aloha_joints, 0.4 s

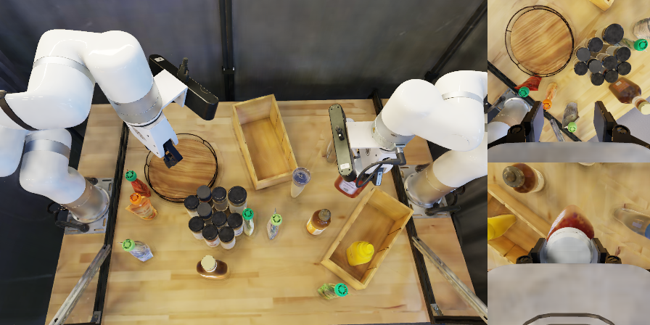R joints 137 45 -146 39 23 80 -18, -19 -249 257, 0 -2 -100, 100 -3 0, 50. L joints 4 -33 -4 58 -3 89 -44, -12 232 369, -1 0 -100, -70 -71 0, 59. Camera -336 69 984, 43 -2 -90, -5 -100 0
[0.071, -0.583, -0.077, 1.008, -0.050, 1.555, -0.762, 0.66, 2.398, 0.788, -2.542, 0.683, 0.404, 1.399, -0.320, 0.57]

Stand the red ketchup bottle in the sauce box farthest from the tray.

[0.133, -0.435, -0.069, 0.979, -0.224, 1.495, -1.030, 0.65, 2.641, 1.014, -2.567, 0.701, 0.477, 1.621, -0.361, 0.11]
